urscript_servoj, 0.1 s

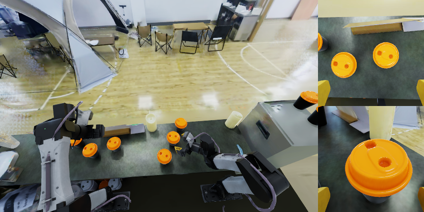R joints 20 81 13 44 -31 -13, 276 -117 85, 56 76 -34, 80 -59 -1, 94. L joints 14 76 96 -84 6 12, 268 358 296, 45 0 -89, 1 -100 0, 94. Camera -61 28 850, 65 -3 -76, -7 -100 -2
servoj([0.3441, 1.4138, 0.2290, 0.7703, -0.5448, -0.2237]) # right
rq_move(1) # right
servoj([0.2416, 1.3325, 1.6806, -1.4672, 0.1113, 0.2126]) # left
rq_move(0) # left

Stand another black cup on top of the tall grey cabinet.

servoj([0.3688, 1.5155, 0.2323, 0.8617, -0.4895, -0.1988]) # right
rq_move(0) # right
